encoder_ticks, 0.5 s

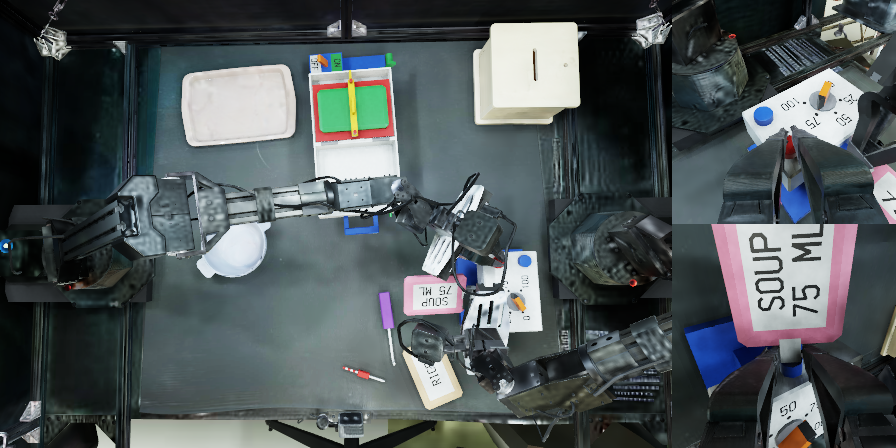R joints 34 1 31 -25 75 45, -78 -201 107, 48 2 -88, 88 1 48, 15. L joints 9 46 -26 99 -37 -86, -18 -235 151, -47 -81 -35, -87 50 1, 0. Camera -9 5 871, 7 2 -100, -1 -100 -2
2436,2062,2395,1762,2898,2556,15,2152,2567,1747,3170,1622,1071,0

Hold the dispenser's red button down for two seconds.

2436,2059,2399,1765,2898,2557,0,2152,2572,1753,3156,1625,1089,0
